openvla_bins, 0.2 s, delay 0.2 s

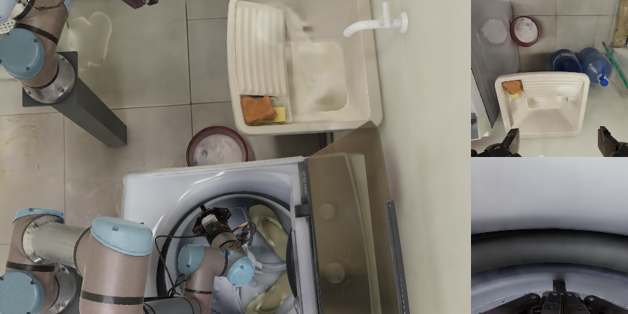R -96 163 1594, -36 -46 81, 85 -53 8, 0. L -176 -379 1116, 51 10 86, -5 -99 15, 88. Camera 2177, 0 -15 -99

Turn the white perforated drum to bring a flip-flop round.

119 137 127 128 125 113 1 128 128 128 128 128 128 255
